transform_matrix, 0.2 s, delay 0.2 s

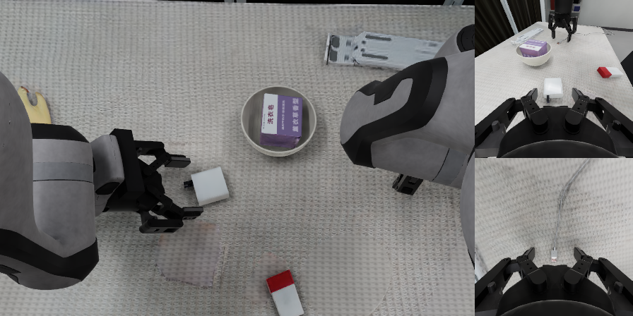R 455 -290 18, 0 0 -100, -96 27 0, 85. L 399 55 45, 21 -76 -61, -96 -27 1, 75. Camera 108 -22 859, 38 0 -92, 1 -100 0
right matrix: -0.266 -0.964 -0.003 0.455 -0.964 0.266 0.005 -0.290 -0.004 0.004 -1.000 0.018; gripper: 0.085
left matrix: 0.171 -0.963 0.207 0.399 -0.587 -0.269 -0.763 0.055 0.791 0.009 -0.612 0.045; gripper: 0.075

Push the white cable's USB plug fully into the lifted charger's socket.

right matrix: -0.290 -0.957 -0.002 0.456 -0.957 0.290 0.005 -0.288 -0.004 0.003 -1.000 0.018; gripper: 0.041
left matrix: 0.164 -0.961 0.223 0.407 -0.588 -0.277 -0.760 0.038 0.792 -0.006 -0.610 0.027
